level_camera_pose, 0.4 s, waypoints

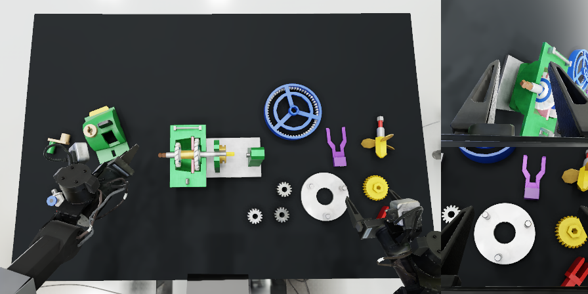R 333 660 -24, -12 61 78, 99 0 15, 93. L -222 702 84, 31 61 73, 71 -66 25, 42. Camera 853, 0 99 14, 100 0 0
R583665244488561578599500515093 L445675271531561573571434525042

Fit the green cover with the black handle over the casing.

R583665244488561578599500515094 L428678278549552570582445484043
